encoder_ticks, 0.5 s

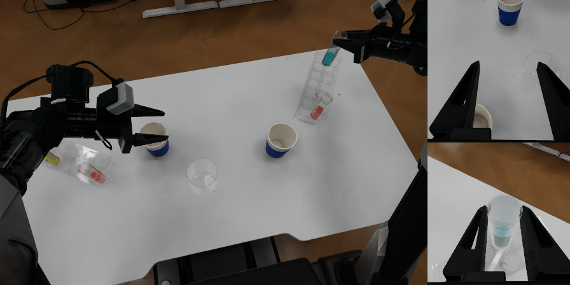R joints -20 121 -107 17 45 -26, 528 -403 226, 78 46 -42, 51 -86 0, 29. L joints -16 119 -104 41 -61 54, 373 74 223, 1 -91 -42, -100 -1 0, 52. Camera 91 16 702, 42 -9 -90, -20 -98 0
1819,3430,834,2242,2562,1753,29,1864,3398,859,2516,1356,2658,52

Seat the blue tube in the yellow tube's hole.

1790,3472,801,2219,2537,1778,0,1877,3393,846,2538,1351,2668,53
